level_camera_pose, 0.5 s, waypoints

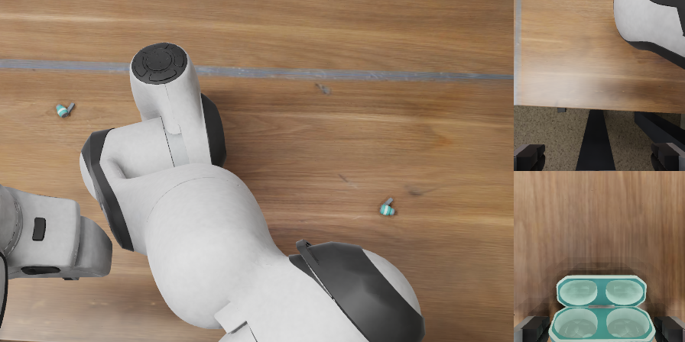R -117 992 426, 1 100 -1, -5 -1 -100, 78. L -245 704 168, 2 100 -2, 100 -2 1, 78. Camera 1008, 0 93 37, 100 0 0
R471748357501600499495499400078 L439676292502600498600498501078

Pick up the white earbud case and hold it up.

R471748357500600500495500400060
